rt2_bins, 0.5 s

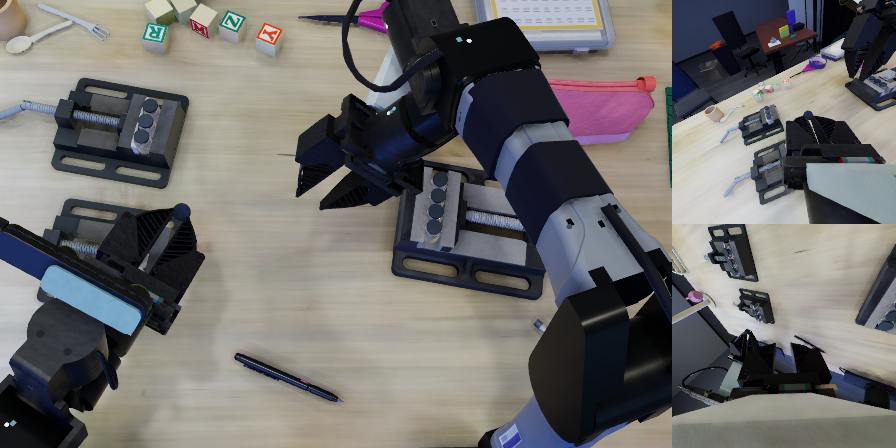R 293 -34 168, -11 59 -80, -23 -80 -55, 31. L 264 112 156, 89 -39 -25, -44 -87 -24, 15. Camera 8 -2 859, 33 -7 -94, -1 -100 7

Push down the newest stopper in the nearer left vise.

0 104 104 131 117 104 144 171 111 146 117 112 171 178 229
